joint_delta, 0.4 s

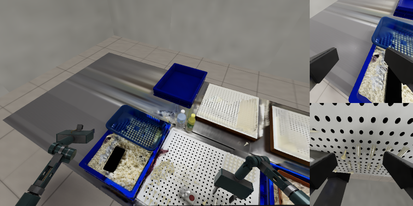R joints -94 56 70 -84 49 82 35, 290 -364 72, -27 23 -94, -44 -89 -9, 80. L joints -79 -89 103 -102 16 45 -17, 596 407 230, 74 0 -68, -2 -100 -3, 80. Torso joints 392. Base. Camera 106 0 982, 69 -1 -72, -1 -100 0

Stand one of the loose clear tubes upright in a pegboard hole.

R508478469518521534543500
